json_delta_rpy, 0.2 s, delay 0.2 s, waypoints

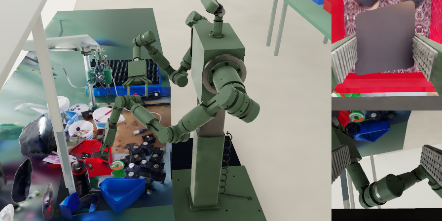R 424 -54 291, 4 87 -49, -98 13 16, 84. L 625 112 51, 34 3 -94, 9 -100 0, 57. Base. Head 0 55. Camera 433 1524 1288, -8 -82 -56, -100 10 0

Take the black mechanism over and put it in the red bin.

{"right": {"position": {"x": 0.0, "y": 0.1, "z": -0.1}, "rotation": {"roll": -0.4, "pitch": -0.5, "yaw": 0.4}, "grip": 1.00}, "left": {"rotation": {"roll": -0.4, "pitch": 0.0, "yaw": 0.0}, "grip": 0.61}, "head": {"pan": 0.0, "tilt": -0.2}}
